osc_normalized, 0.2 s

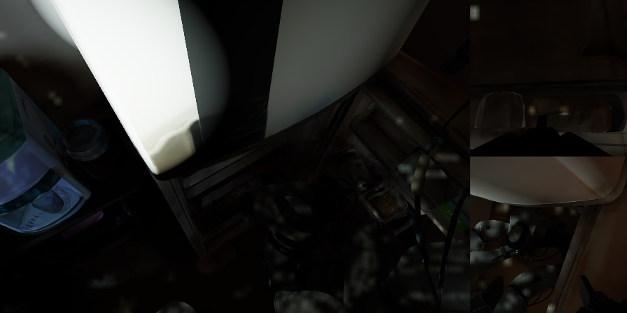R 276 -456 499, -14 64 -75, 42 -65 -63, 89. L 218 -355 116, -1 -90 -43, 100 -2 1, 0. Camera 16 62 906, 46 -16 -87, -33 -95 0

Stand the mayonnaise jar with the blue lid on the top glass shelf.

[0.000, 0.000, 0.000, 0.000, 0.000, 0.000, -1.00, -0.005, -0.022, 0.000, 0.000, 0.000, 0.000, 1.00]
